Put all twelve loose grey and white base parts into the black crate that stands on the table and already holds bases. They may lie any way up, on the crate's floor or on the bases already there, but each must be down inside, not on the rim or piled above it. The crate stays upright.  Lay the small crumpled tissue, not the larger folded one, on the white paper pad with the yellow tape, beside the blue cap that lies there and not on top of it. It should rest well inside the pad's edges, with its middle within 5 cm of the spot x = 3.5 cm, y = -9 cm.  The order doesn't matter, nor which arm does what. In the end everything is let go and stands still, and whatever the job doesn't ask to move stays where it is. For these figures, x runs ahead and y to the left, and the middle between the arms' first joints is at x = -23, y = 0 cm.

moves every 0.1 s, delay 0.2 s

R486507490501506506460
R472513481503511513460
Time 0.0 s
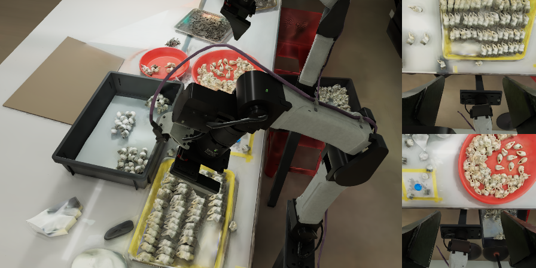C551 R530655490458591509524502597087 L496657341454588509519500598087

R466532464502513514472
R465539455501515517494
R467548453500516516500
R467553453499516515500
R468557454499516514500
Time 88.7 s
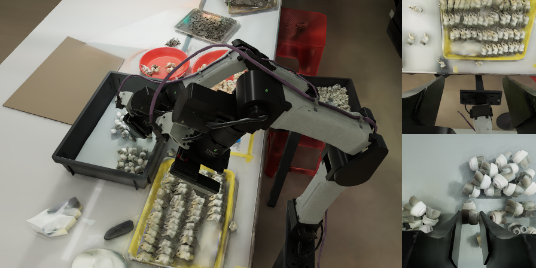C551 R440717431423560520526501597025 L496657341454589509519500598087

R502502498
R501502498
R501502498
R501502498
R501502498
R501501499
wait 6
R501501499500500500514
R501501499500500500510
R501501500500500500507
hold
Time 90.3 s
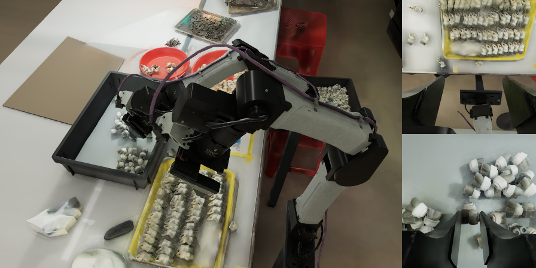C551 R440717431423560520526501597036 L496657341454589509519500598087

hold
hold
hold
R502492501
R504484501500500499500
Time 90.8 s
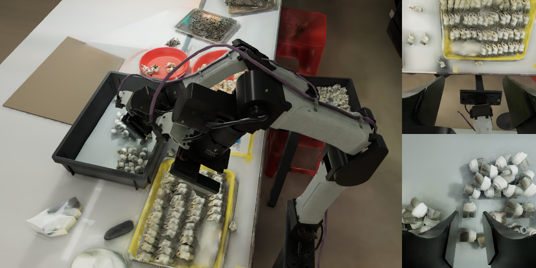C551 R440717431423560520526501597035 L496657341454589509519500598087

R519470505499503496516
R534455509499505494516
R559442516498510491510
R579430521497515490500
R590436520494517489500
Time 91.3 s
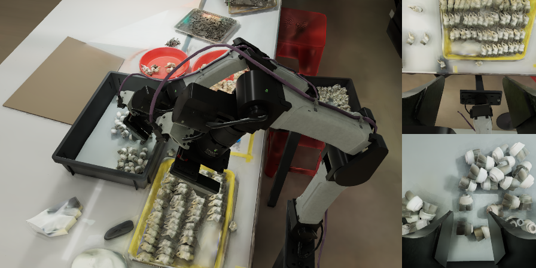C551 R447714433428566523530500596050 L496657341454589509519500598087

R594451518493518487500
R586483515491516485500
R577508513490515485500
R561532511492511487500
R547543508494507491500
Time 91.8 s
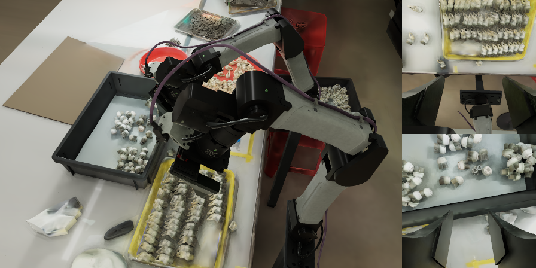C551 R477699438442576529550505587050 L496657341454589509519500598087

R539540506497503492500
R531530505499500494500
R516507500
R507493497497499502500
R502485495496499503500
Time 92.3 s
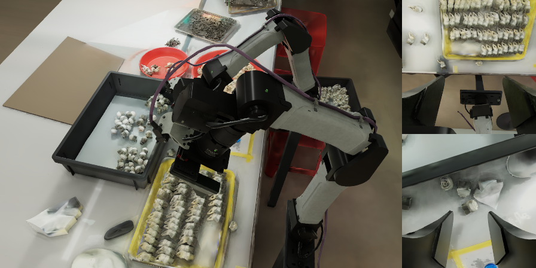C551 R491718443455583533554496584050 L496657341454589509519500598087

R503485496497499503500
R505486496497498502500
R506486497497498501500
R505488497497499501500
R504493498
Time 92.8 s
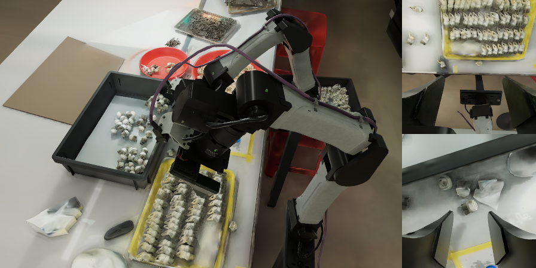C551 R490715442452582531554500584050 L496657341454589509519500598087

R505500499
R505504500
R505504500
R504504501
R504504501
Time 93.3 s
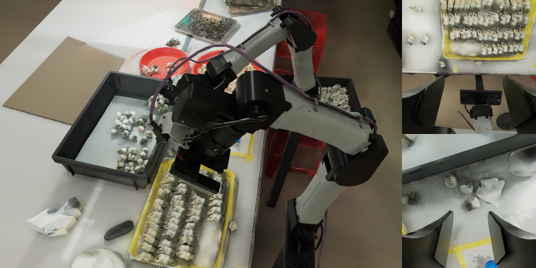C551 R490713441451582529553502585050 L496657341454589509519500598087

R503503501
R502502501
R501502501
hold
hold
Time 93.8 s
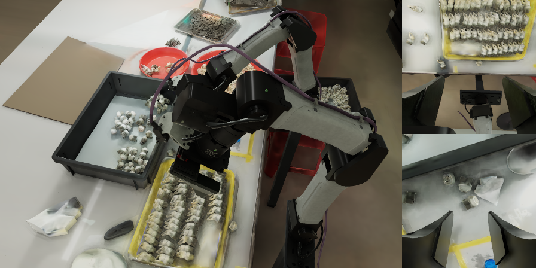C551 R491714441452583529553501585050 L496657341454589509519500598087

hold
R494507499500499502500
R489514498499499504500
R489522499499499503500
R487527500499499503500
R488529501
R491530502500500501500
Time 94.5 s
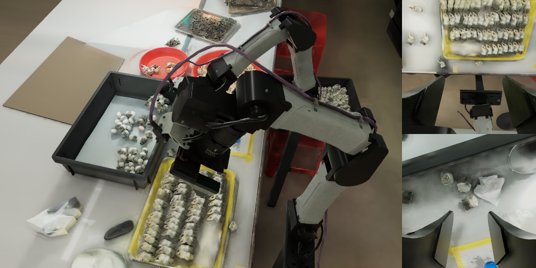C551 R491718441452583529553501585050 L496657341454589509519500598087

R493524502501499501500
R493518502501499500500
R493512502
R492509502
R492508502
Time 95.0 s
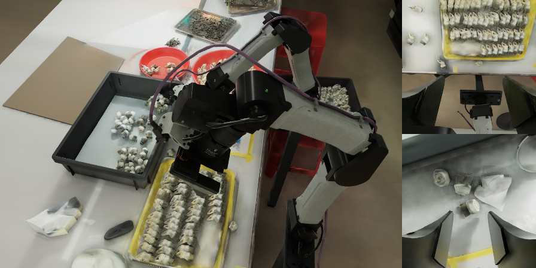C551 R492724442454584529553500585050 L496657341454589509519500598087

R492508502
R493506502
R495503502
R496500502
R498499502
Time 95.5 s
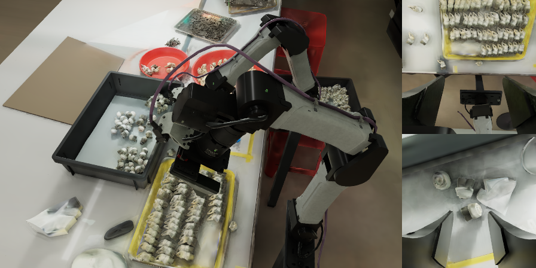C551 R490726442453583529552500585050 L496657341454589509519500598087

hold
hold
hold
hold
R501500500500501500462
R501500500500500500462
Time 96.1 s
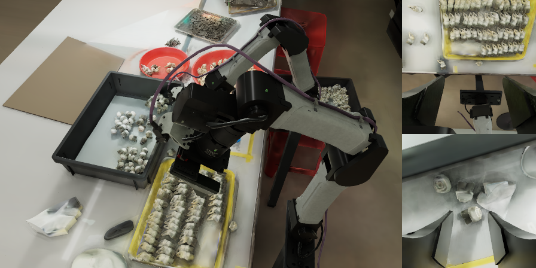C551 R490726442452583529552500585043 L496657341454589509519500598087

R501500500500500500478
R501500500500501500484
R501500500500500500484
R501500500500500500484
R506487501501500498490
R512474503502499496490
R515448505504496495490
R515422506506492496490
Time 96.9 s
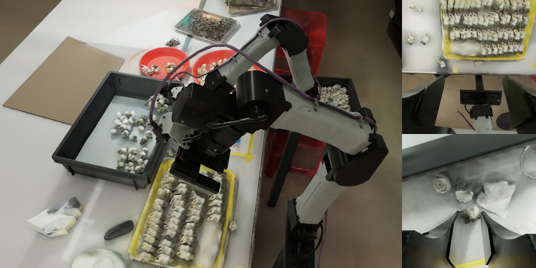C551 R490726442453583529552499585029 L496657341454589509519500598087

R490402503505487504490
R471397502504484511490
R450420507504483513490
R438445512503483511490
R427477516502484509490
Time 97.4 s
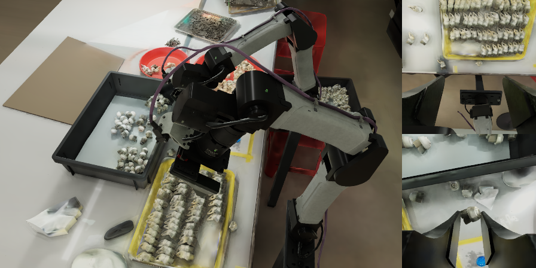C551 R483698443444578526541499591029 L496657341454589509519500598087

R419504514501484508490
R424531512500486507490
R429539509499488509490
R446534504499492510490
R457527501499495511490
